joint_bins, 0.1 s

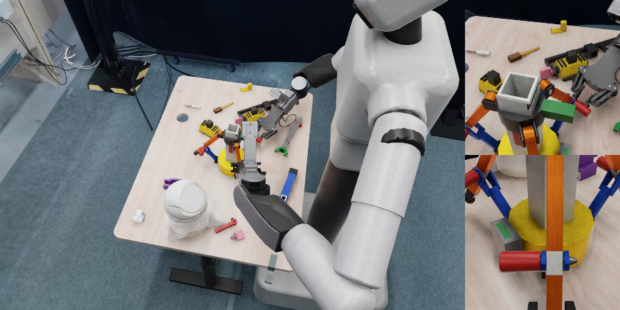R joints -15 38 -22 -64 22 -36 44, 290 -190 47, 49 79 -35, 84 -54 -2, 21. L joints -23 62 64 -116 -32 16 -21, 305 45 202, 22 -74 -63, -97 -26 -3, 0. Camera 214 696 1121, 11 -59 -80, -98 -19 0

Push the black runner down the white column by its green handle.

128 128 128 128 128 128 128 77 125 125 130 135 139 117 122 0
